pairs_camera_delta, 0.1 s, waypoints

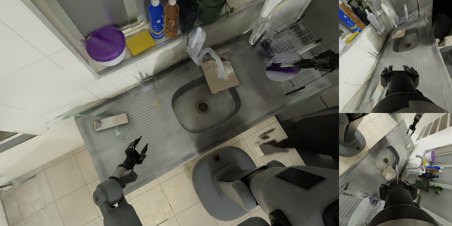R 502 -189 745, -65 -6 76, -67 -43 -61, 8. L -126 139 923, 33 -56 76, 57 76 31, 49. Camera 1076, 1 -20 -98

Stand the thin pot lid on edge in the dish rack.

R: position x=+44 y=-15 z=-28 rotation rx=+0.9 ry=+2.6 rz=+5.1 grip=-8 | L: position x=-1 y=+1 z=+1 rotation rx=+0.0 ry=-0.2 rz=+0.1 grip=+1
